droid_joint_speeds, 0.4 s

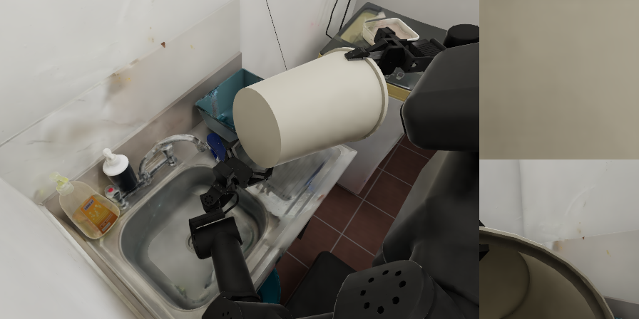R joints 76 -58 -63 -120 -161 47 13, 329 -322 474, 67 74 3, -4 8 -100, 6. L joints -28 20 -53 -66 42 -32 -58, 417 -60 288, -3 -98 22, -99 0 -12, 107. Camera 142 368 933, 37 -45 -81, -78 -63 -1

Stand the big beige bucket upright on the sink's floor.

[0.06, 0.02, -0.22, -0.15, -0.19, -0.09, -0.29, 1.00, 0.00, 0.00, 0.00, 0.00, 0.00, 0.00, 0.00, 0.00]
